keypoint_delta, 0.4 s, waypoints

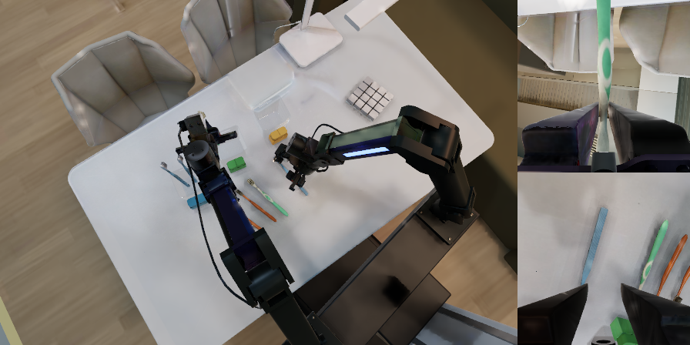R 123 947 195, -24 97 -10, -53 -21 -82, 36. L -155 784 312, -18 41 90, -96 12 -25, 9. Camera 1032, 0 98 21, 100 0 0

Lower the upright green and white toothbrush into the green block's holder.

R476516503578499486550513494 L507551508482504491464506491
